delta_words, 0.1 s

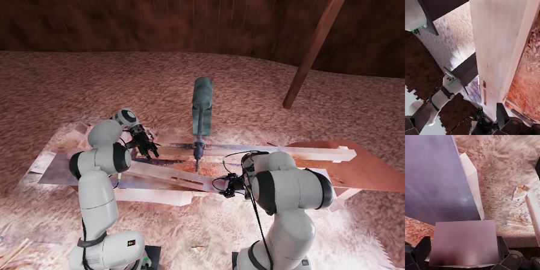R 128 1107 496, -73 66 16, -24 -2 -97, 90. L -277 984 617, 56 47 -69, 27 68 68, 90. Camera 1150, 1 77 63, 100 -1 0

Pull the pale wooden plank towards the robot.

R right 1 down 5 tipaway 2 ccw 1 tipright 1 close 40 L right 1 down 9 away 3 tipnear 2
